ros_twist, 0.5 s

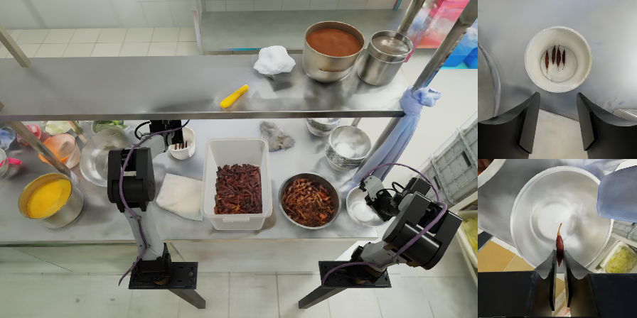R 224 -430 121, 52 15 -84, 61 -76 24, 9. L 511 322 190, 75 4 -66, 6 -100 1, 50. Camera -171 48 1087, 54 1 -84, 0 -100 -2

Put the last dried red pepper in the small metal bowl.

right_twist: {linear: {x: 0.019, y: 0.009, z: -0.112}, angular: {x: 0.03, y: 0.03, z: -0.01}}
right_gripper: {position: 0.008}
left_twist: {linear: {x: 0.000, y: 0.000, z: 0.000}, angular: {x: 0.00, y: 0.00, z: 0.00}}
left_gripper: {position: 0.050}
